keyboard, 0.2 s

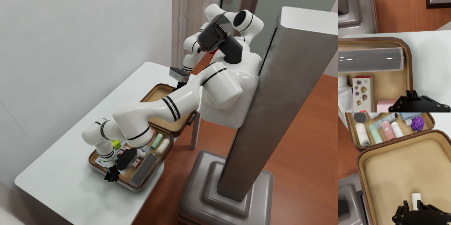R 47 813 892, -23 95 -22, -69 0 73, 24. L -229 851 436, 0 100 0, -48 0 -88, 6. Camera 894, 0 71 70, 100 0 0

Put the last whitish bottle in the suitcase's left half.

R> w11 z7 L> x6
